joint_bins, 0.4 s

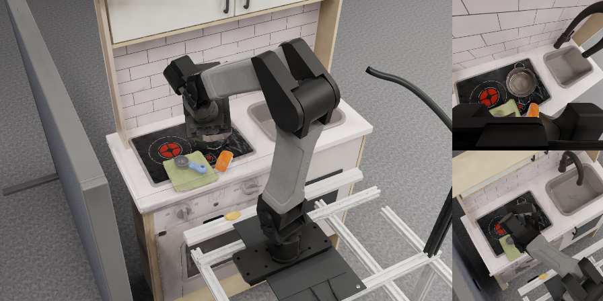R joints 13 85 50 -27 30 28, 317 4 85, 52 -40 -76, -44 -88 16, 52. Camera -495 382 847, 66 -34 -67, -45 -90 1

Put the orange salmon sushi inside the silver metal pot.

129 127 127 118 135 154 177
